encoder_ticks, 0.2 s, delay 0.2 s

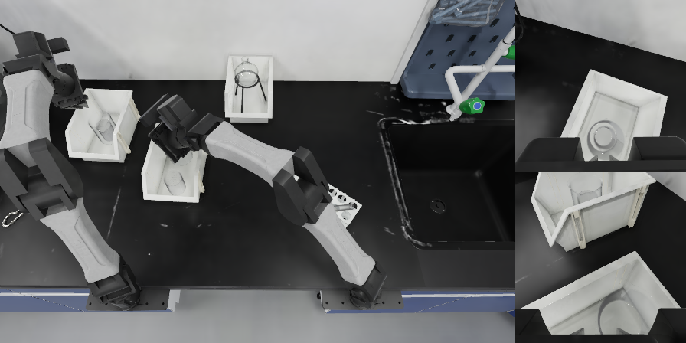R joints 52 138 126 -30 -4 -3, 370 205 91, 40 64 -66, 85 -53 0, 36. L joints 20 114 113 -51 4 1, 464 450 177, 61 15 -78, 29 -96 4, 12. Camera -141 -31 827, 52 0 -86, 0 -100 0
2645,3613,3482,1709,1999,2009,36,2277,3341,3332,1472,2094,2057,12

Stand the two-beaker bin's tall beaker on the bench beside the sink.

2648,3633,3490,1745,2004,2014,37,2277,3341,3332,1472,2094,2057,13
